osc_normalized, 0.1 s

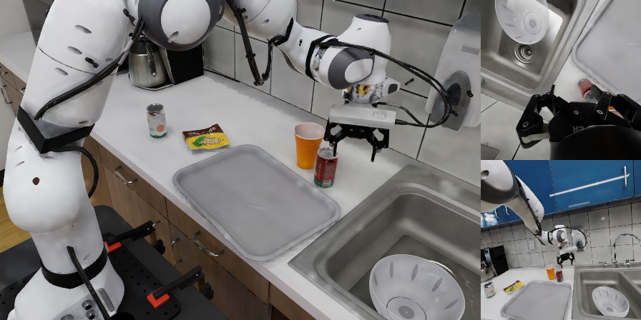R 640 -196 135, 2 -4 -100, -48 88 -5, 88. Camera -140 -603 724, 56 59 -58, 72 -69 0

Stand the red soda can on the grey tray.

[0.028, 0.091, -0.011, 0.011, 0.005, 0.131, -1.00]
